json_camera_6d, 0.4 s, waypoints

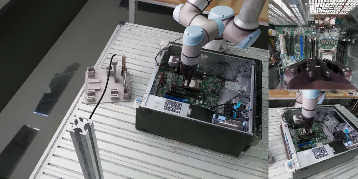R 242 -8 1247, 4 66 75, 29 -73 62, 2. Camera 998, 1 -65 -76
{"arm": {"position": [0.242, -0.008, 1.247], "rotation": [-0.957, -0.186, 0.221, 0.286, -0.728, 0.623], "gripper": 0.002}}

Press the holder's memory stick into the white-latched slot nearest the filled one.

{"arm": {"position": [0.242, -0.006, 1.248], "rotation": [-0.957, -0.190, 0.218, 0.286, -0.731, 0.620], "gripper": 0.000}}
